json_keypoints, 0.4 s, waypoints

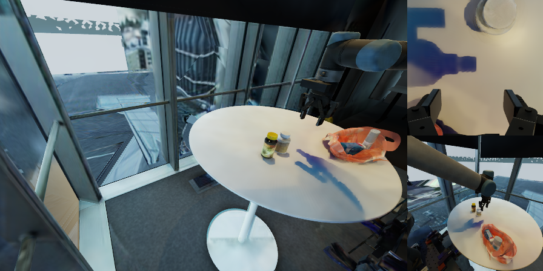R 578 -128 156, 0 0 -100, 100 -7 0, 60. Camera 295 580 430, 72 -47 -51, -53 -85 4
{"arm": {"points": [578.6, -128.1, 276.4, 538.6, -125.1, 156.5, 618.4, -131.0, 156.4]}}

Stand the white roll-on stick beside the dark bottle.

{"arm": {"points": [450.1, -313.1, 290.7, 409.9, -312.2, 170.8, 489.9, -313.6, 170.6]}}
